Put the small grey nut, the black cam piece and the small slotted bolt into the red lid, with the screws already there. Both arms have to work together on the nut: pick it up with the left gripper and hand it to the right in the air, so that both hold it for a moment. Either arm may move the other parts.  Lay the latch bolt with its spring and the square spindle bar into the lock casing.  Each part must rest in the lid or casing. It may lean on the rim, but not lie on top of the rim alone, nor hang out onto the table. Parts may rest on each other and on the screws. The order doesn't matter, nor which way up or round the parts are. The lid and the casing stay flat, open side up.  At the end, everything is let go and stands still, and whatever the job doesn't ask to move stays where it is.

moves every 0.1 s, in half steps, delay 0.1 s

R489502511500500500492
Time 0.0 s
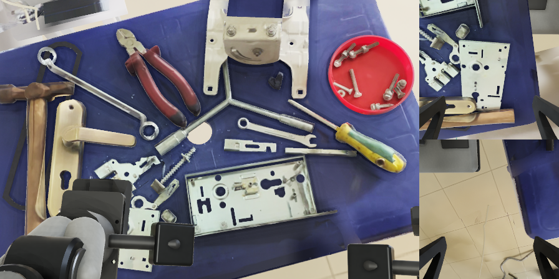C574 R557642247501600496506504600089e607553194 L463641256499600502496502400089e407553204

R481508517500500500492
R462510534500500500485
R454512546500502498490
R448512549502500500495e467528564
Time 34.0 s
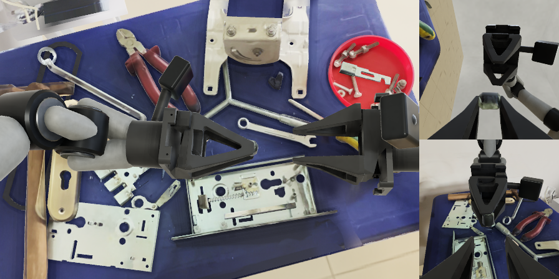C574 R518625282402517505505499600032e602591201 L508628282600497492497400499020e435566233

R488498501 L508498502498498494490
R486498501 L504502500498498494490
R490498501 L504500500
R494496500
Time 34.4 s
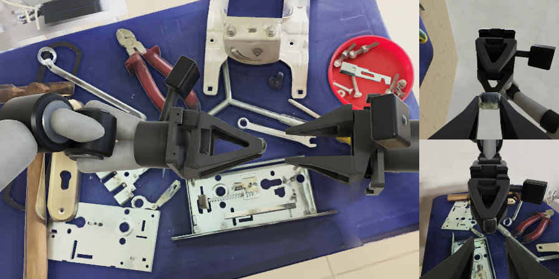C574 R516626282402517505505499600032e602592201 L510627282600493494493400500020e434568233

R498496500 L502496502
R498496500 L502496502
R498496500 L502496502
R498496500 L502496502
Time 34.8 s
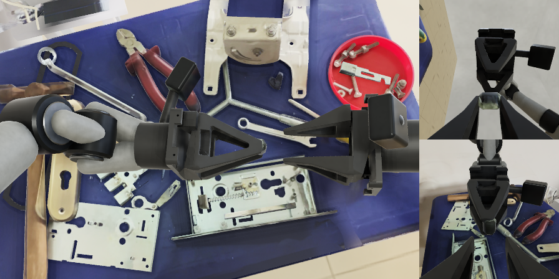C574 R516626282402517505505500600032e602592201 L510627282600492494493400500020e434568233

R498496500
R498496500
R498496500
hold
hold
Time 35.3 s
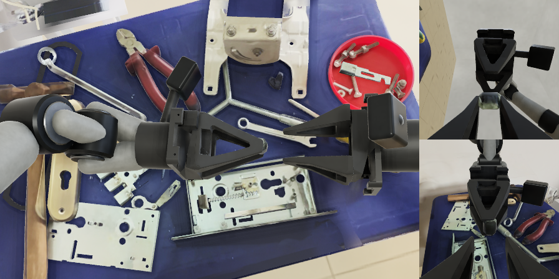C574 R516626282402517505505499600032e601592201 L510627282599492494492400500020e434568233

hold
R492500500
R484502501
R478504499
R478504499
R484502501
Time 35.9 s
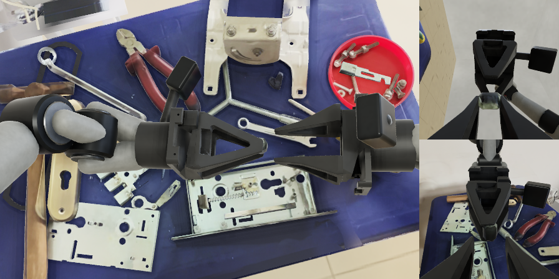C574 R513626282402518505505499600032e601593202 L510627282599492494492400500020e434568233

R488500501
R490502501
R490502501
R488504501
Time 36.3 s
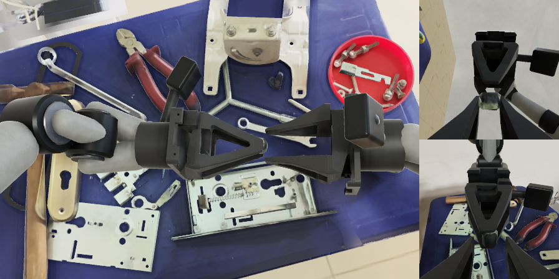C574 R510626283402517505505499600032e600594203 L510627282599492494492400500020e434568233

R492502500
R496504500
R498504500
hold
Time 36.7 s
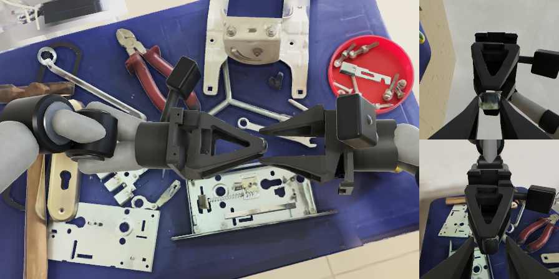C574 R509626283402517505505499600032e599594203 L510627282599492494492400500020e434568233

hold
R500502500500500500468
R500502500500500500468
R500502500500500500482
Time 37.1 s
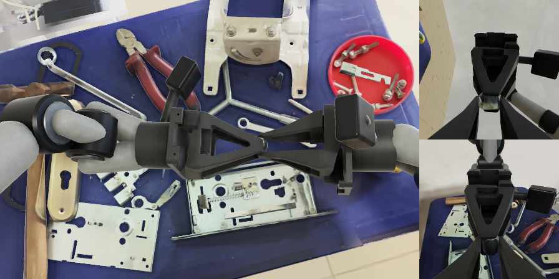C574 R508626283402517505505499600018e599595203 L510627282599492494492400500020e434568233

R500502500498500500483
R500502500500500500483
R500500500500500500483
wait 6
L500500500500500500515
L500500500500500500515
R500500500500500500485 L500500500500500500513
R502500502500500500486
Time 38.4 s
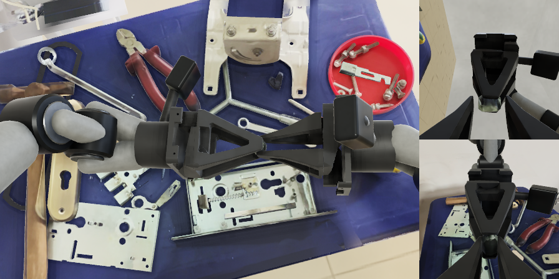C574 R508627282402517505505499600015e599595203 L510627282599492494492400500033e434568233

R502500502500500500486
R500498500500500500486
hold
R514498501 L488502501
R528496501 L478502501
R540494502502500498490 L452504503
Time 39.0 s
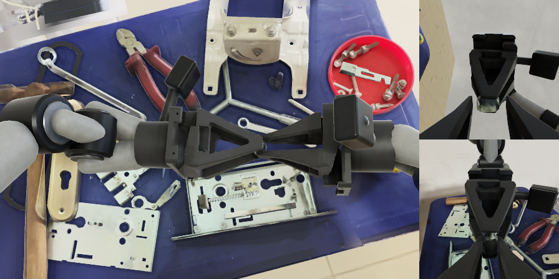C574 R509627282402518505505499600015e599594203 L510626282599491494491400500034e434568233

R548494505502500496490 L430504504
R534494504 L438504505
R529502515505498490490 L440498503
R527508525511496481490 L436492501
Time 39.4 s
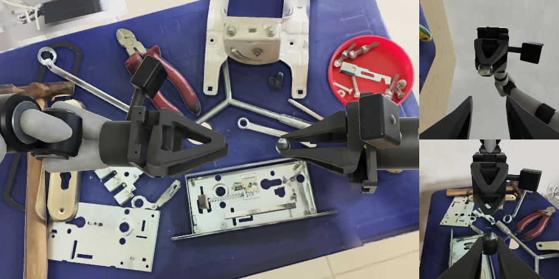C574 R516627283403522504504498600015e601592202 L499627283599491494491400500034e432568232

R525508525511496481490 L442492505
R521508525511496481490 L434490507e475498487
R523516527515494475490 L430488504e473502485
R523514527513496477490 L438494499
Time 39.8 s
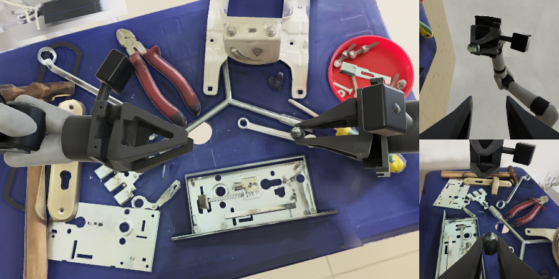C574 R520630288407535504500489599015e601589205 L487624284599491494490400499034e430567230

R524512529513496475490 L438502495
R528518533515494471490 L432494500
R521512525511496479490 L450494503
R521512525511496479490 L466496504e479510489
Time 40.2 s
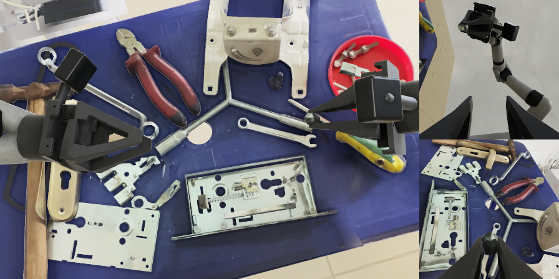C574 R525634293414551506495480598015e599587208 L475623284599491494491400500034e427567229

R530520532515494471490 L474496499e471520483
R534524538518492465490 L482508491
R532520538518492465490 L487512491
R530520536518492467490 L496506494
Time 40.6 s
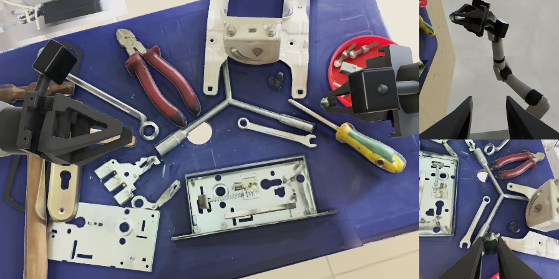C574 R532638301427567510487472595015e597585212 L471621285599491494491400499034e423569227

R530524534516492467490 L500504496
R530526534516492465490 Le485512491
R530524536516492465490 Le483516489
R528520539518492467490 L496508496
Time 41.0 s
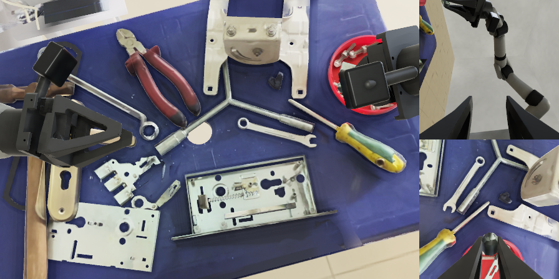C574 R539643308445582516474465590015e594583216 L471620285599490494490401499034e423570226

R530522536518492467490 L496508496
R528524537518492467490
R530522538518492467490
R528522539518492467490 Le487518489
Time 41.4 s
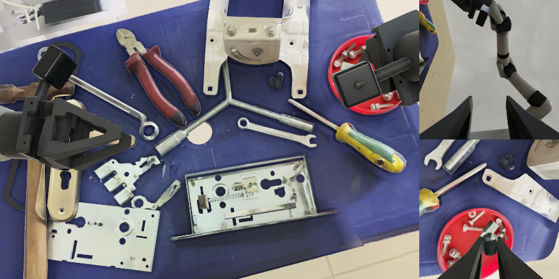C574 R546648316466591525461462584015e591582220 L471622284599491494491400500034e422571226

R528520539518492467490 Le485520489
R528522539518492467490 L500506496
R530522538518492467490 L498508498
R526526535516494469490
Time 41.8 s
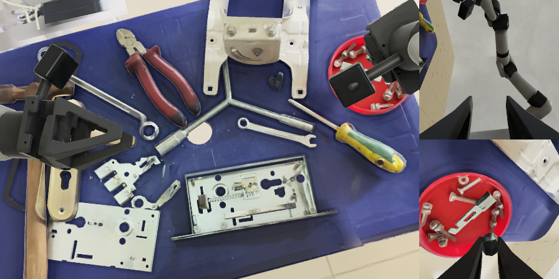C574 R552652323485593535449463577015e587582223 L471621284599490494490400500034e420573225

R522530531513496473490 L500494504
R509520518507496486490 L500496502e489514491
R500520508504498494490 Le489516491
R502524506 L500504496
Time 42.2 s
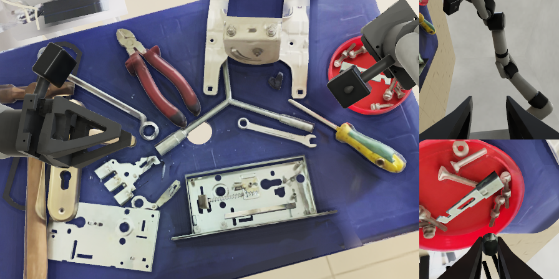C574 R557657329500590543440466572015e582583226 L471621285599491494491400499034e420574224

R502530502 L498504498
R502526500502500498490
R500520498 L500496502
R500520496
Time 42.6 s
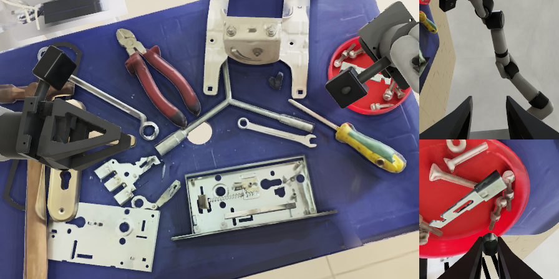C574 R557660330502590544439466571015e580585227 L471622284599491494491400500034e419575224

R502518498 Le494512492
R500518498 Le494514492
R500516498
R500516498 L500504498
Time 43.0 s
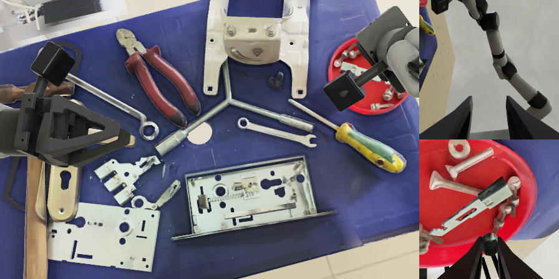C574 R557663330503589545439466571015e579586227 L471621285599490495490400499034e419576223

R502514498
R500514496
R500510498498500502514
R502508498498500502514
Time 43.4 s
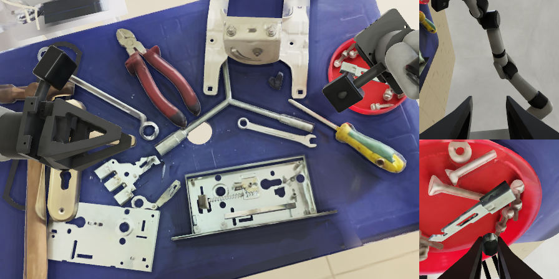C574 R557664330503590544439466572015e578586228 L471622284599491494491400500034e418577223

R502506498500498500512
R500504498
R502506496
R502506496
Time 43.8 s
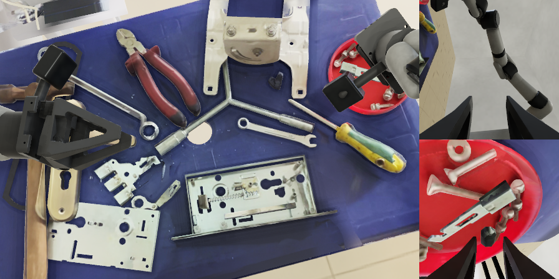C574 R557664331502589545439466571027e578586228 L471622284599491494491400500034e418577223

R502506496
R500504496
hold
hold
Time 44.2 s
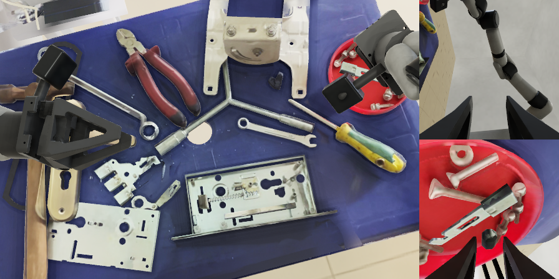C574 R557665330502590544439466571027e578586228 L471622284599491494491400500034e418577223

hold
R502490494
R501480490
R491462480498498500500
R482450471498496498500
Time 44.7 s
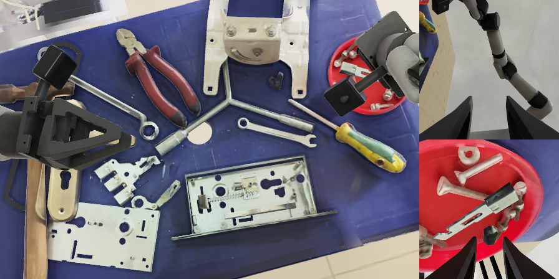C574 R557663328502589545437467570027e580585226 L471622284599491494491400500034e418577223

R465456474498484494507
R455468480497476490507
R441484479495472486507
R433488479497468484500
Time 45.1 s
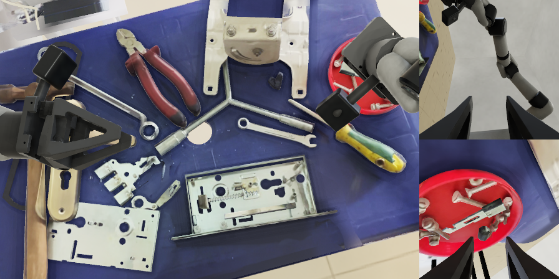C574 R550658323502590543427472562033e584581225 L471622284599491494491400500034e418577223

R431484486499466484505
R425482486499464484500
R425484486499466482506
R425484486499466482500
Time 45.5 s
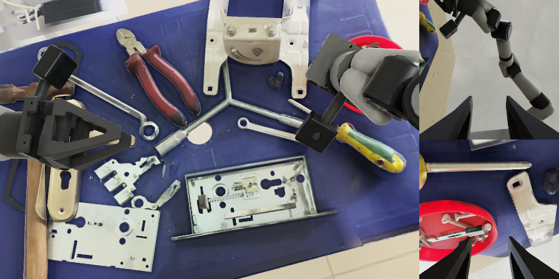C574 R538657318502591542412482544038e581579227 L471622284599491494491400500034e418577223

R425484484499464484500
R431484488499468484500
R458488494499480490500
R466492496499484490500
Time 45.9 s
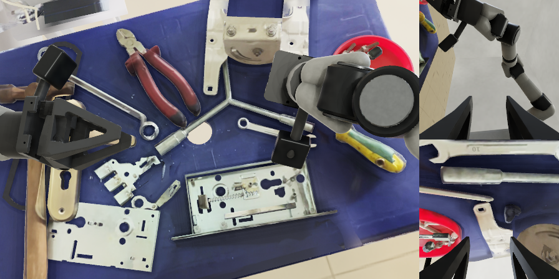C574 R524656315501591541403491523041e576577230 L471622284599491494491400500034e418577223

R472496495499484488500
R468496494499482490500
R472500501500488494500
R486508509502494496500
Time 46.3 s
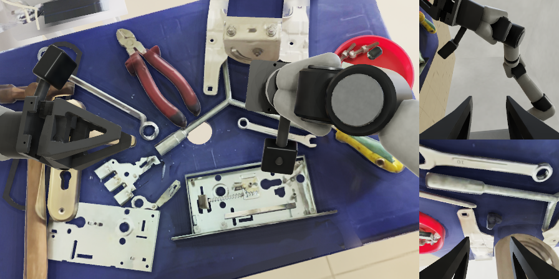C574 R519656313502592540401497512041e572577232 L471622284599491494491400500034e418577223

R492510508502496496500
R488508505
R488506503
R492508502
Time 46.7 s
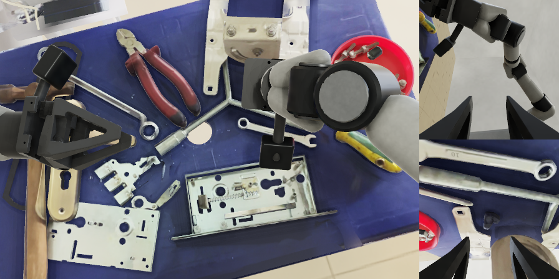C574 R518657315504591541400500510041e570577233 L471622284599491494491400500034e418577223

R494510502
R496512502
R494508504
R494506502
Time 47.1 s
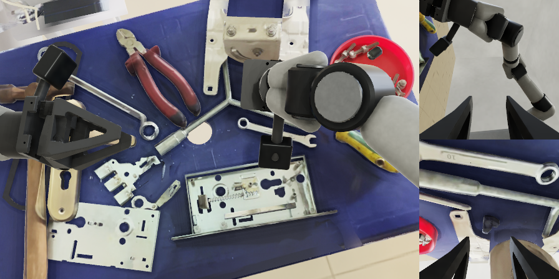C574 R518659315504591541400500510041e568578233 L471622284599491494491400500034e418577223

R494500502
R494498502
R494498502
R496498502
R496496502
R496498502
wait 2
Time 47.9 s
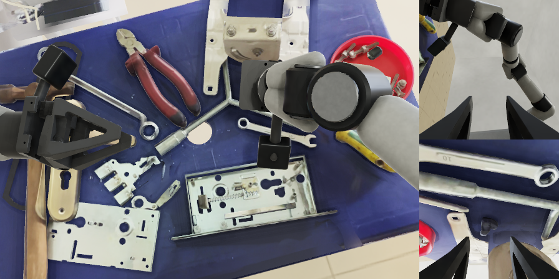C574 R517660316504591541400500509041e568578234 L471622284599491494491400500034e418577223

hold
hold
R502504506500496500500
R503510510
R503520514500498500496
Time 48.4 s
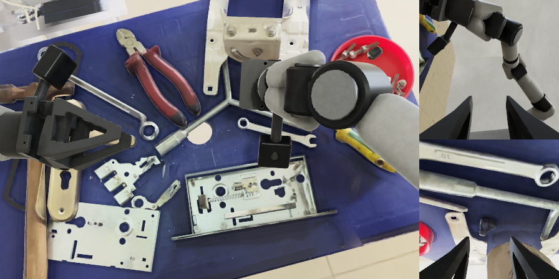C574 R518661317503591541400500508041e567579234 L471622284599491494491400500034e418577223

R499528512500496500500
R496530508
R494524506
R494516506
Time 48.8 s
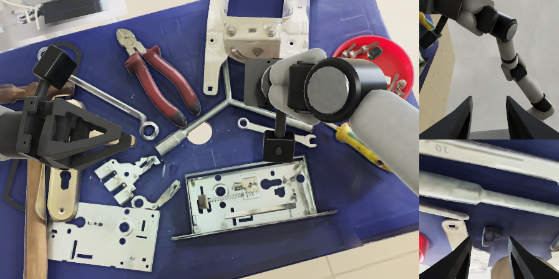C574 R519666319503591541400501506037e562580235 L471622284599491494491400500034e418577223

R494512504
R496510500
R496508498
R498510496
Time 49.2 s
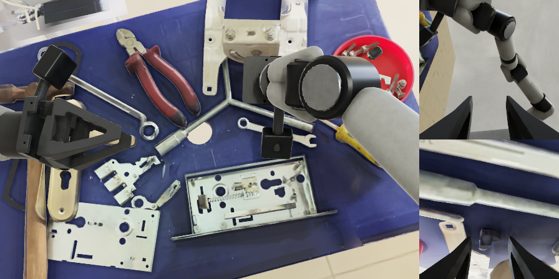C574 R518667321503591542400501506037e560581236 L471622284599491494491400500034e418577223

R500510494
R500508494498500500463
R500508494498500500463
R500510492496500500477
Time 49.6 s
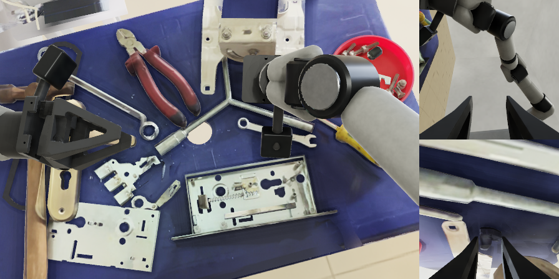C574 R518667321503591542400500506021e559581236 L471622284599491494491400500034e418577223

R500508492498500500481
R500508494498500500481
R500506494498500500481
R498496492
R499484490
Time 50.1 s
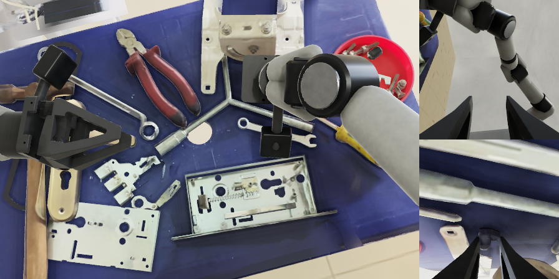C574 R518667321503591542400500506020e560581236 L471622284599491494491400500034e418577223

R499464486
R504442492
R506440502
R507444510
